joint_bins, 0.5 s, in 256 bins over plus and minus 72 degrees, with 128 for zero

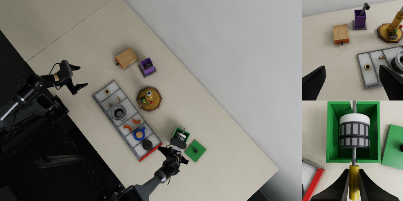R joints -3 105 -56 23 26 -47, 379 -279 64, 34 15 -93, 41 -91 0, 15. L joints 11 43 -31 -27 40 37, 228 284 229, 74 -15 -66, -20 -98 -1, 87. Camera 278 -204 1387, 12 16 -98, 79 -61 0

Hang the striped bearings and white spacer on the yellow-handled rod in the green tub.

128 128 128 129 127 127 0 128 128 128 128 128 128 225
